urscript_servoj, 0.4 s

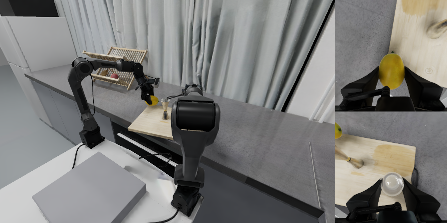R joints 26 70 -49 2 39 -1, 278 -149 84, 50 24 -83, 45 -90 0, 46. L joints -21 91 -71 -7 55 49, 336 147 70, 29 -19 -94, -89 -41 -20, 58. Camera -317 -421 499, 71 48 -51, 56 -83 0
servoj([0.4503, 1.2220, -0.8540, 0.0304, 0.6754, -0.0181]) # right
rq_move(137) # right
servoj([-0.3629, 1.5830, -1.2355, -0.1166, 0.9616, 0.8559]) # left
rq_move(106) # left

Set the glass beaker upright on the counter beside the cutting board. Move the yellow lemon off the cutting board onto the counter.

servoj([0.4298, 1.2108, -0.8501, 0.0479, 0.6779, -0.0362]) # right
rq_move(168) # right
servoj([-0.3511, 1.5731, -1.2414, -0.1141, 0.9678, 0.8496]) # left
rq_move(136) # left
